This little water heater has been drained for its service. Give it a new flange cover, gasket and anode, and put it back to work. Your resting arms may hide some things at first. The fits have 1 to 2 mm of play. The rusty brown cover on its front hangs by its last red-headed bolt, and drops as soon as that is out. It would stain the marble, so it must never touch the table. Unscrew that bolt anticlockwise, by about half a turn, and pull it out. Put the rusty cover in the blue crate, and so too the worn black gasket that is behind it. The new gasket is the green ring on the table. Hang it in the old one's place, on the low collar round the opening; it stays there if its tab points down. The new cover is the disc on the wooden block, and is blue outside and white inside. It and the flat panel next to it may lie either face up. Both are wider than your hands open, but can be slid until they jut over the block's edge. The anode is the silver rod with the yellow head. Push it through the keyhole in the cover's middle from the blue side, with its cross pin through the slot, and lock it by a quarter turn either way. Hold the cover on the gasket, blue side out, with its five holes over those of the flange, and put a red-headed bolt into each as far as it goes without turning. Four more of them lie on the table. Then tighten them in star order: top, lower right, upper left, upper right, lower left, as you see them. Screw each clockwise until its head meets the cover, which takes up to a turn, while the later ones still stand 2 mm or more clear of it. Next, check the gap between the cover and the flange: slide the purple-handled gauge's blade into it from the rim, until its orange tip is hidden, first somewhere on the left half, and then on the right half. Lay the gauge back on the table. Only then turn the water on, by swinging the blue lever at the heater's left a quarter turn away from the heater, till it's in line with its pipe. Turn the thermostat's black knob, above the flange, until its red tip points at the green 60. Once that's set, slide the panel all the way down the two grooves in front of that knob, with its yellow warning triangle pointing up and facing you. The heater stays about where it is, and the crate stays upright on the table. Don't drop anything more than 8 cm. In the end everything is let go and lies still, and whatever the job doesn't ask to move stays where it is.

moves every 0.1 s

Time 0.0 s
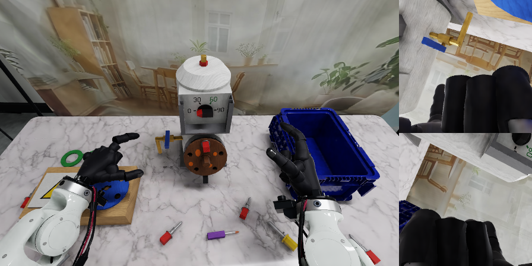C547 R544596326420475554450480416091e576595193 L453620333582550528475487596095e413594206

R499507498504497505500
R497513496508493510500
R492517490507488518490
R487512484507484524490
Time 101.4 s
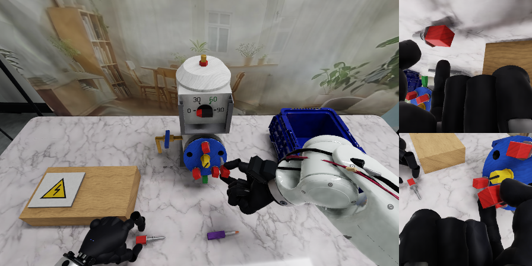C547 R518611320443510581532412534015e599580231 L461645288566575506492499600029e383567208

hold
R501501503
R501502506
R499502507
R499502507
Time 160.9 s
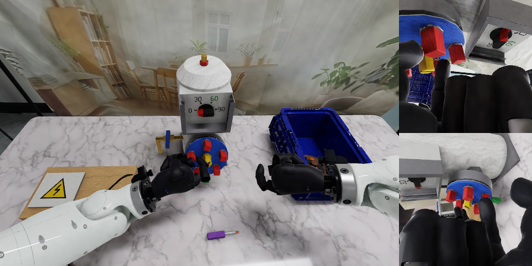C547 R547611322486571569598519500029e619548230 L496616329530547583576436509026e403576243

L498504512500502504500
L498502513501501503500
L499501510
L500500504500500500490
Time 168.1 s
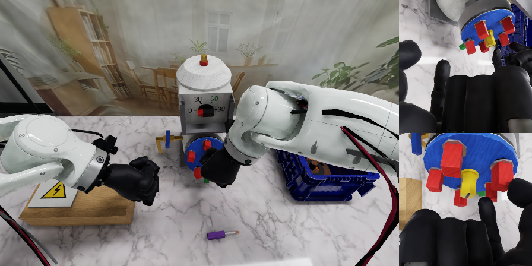C547 R517614329526569567570438537026e591541268 L467611317498569572592529474029e384542245

R507501501501495480500
R508502501501498489500
R501500501501499497500
hold
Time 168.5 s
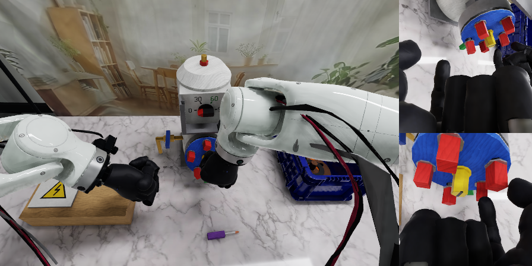C547 R519614329533565569559429538026e586537272 L467611317498569572592529474029e384542245

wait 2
R501501507
R502503513
R501503512
R500503509
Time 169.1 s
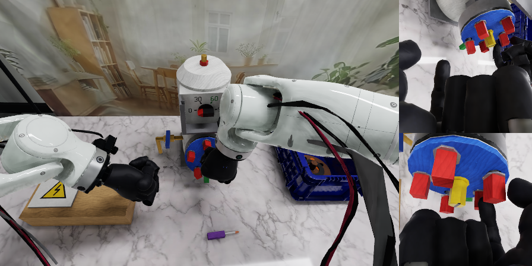C547 R519615333533564569559429538026e584537273 L467611317498569572592529474029e384542245

R499502504499499501489
R500501501499499501489
R501500500500500501478
R501500499500501501483
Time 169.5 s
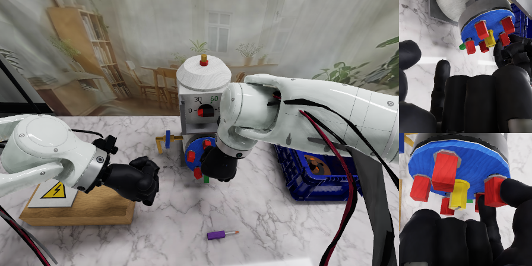C547 R519615333532565569560430539016e584537273 L467611317498569572592529474029e384542245

R502501499499503506488
R503501499499504510488
R504502500499506515488e521508487
R504503499498509520490e525512483
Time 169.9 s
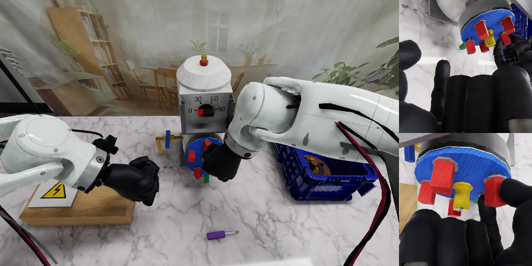C547 R519615333524571566574443535016e590540269 L467611317498569572592529474029e384542245

R504504499498510523490
R505505499498510525490
R504505499497510525490
R504506499497510525490
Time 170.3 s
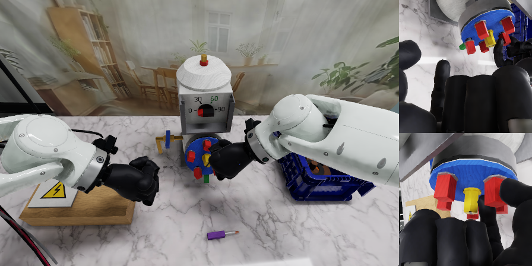C547 R519616333504579562594476525015e599548260 L467611317498569572592529474029e384542245

R504507499497510525490
R504507499497511525490
R503507499498511525490
R502508498498510525490
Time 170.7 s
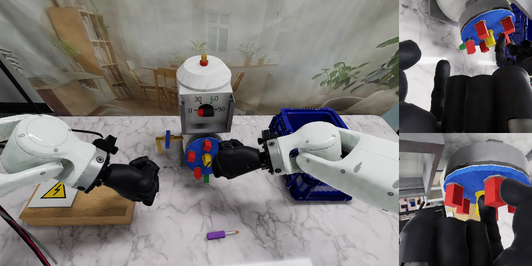C547 R518616333485578561599510513015e603555253 L467611317498569572592529474029e384542245

R502507498497510525490
R501507499497510525490
R501506499498509523490
R500504499498509522490
